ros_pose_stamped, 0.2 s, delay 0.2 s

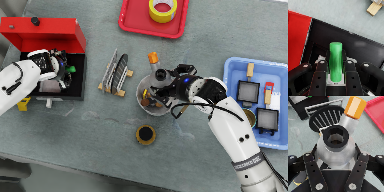R 480 -23 206, 32 64 -70, 90 -44 0, 65. L 492 298 98, 35 -5 -94, -82 -50 -28, 20. Camera 156 -42 1052, 30 6 -95, 21 -98 0
right_pose: {position: {x: 0.4798, y: -0.0230, z: 0.2058}, orientation: {x: -0.781, y: -0.487, z: -0.331, w: 0.206}}
right_gripper: {position: 0.0646}
left_pose: {position: {x: 0.4922, y: 0.2978, z: 0.0981}, orientation: {x: -0.849, y: 0.497, z: -0.165, w: 0.067}}
left_gripper: {position: 0.0201}

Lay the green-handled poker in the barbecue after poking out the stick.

right_pose: {position: {x: 0.4794, y: -0.0224, z: 0.2056}, orientation: {x: -0.782, y: -0.487, z: -0.331, w: 0.206}}
right_gripper: {position: 0.0238}
left_pose: {position: {x: 0.4913, y: 0.2973, z: 0.0791}, orientation: {x: -0.849, y: 0.497, z: -0.164, w: 0.066}}
left_gripper: {position: 0.0330}
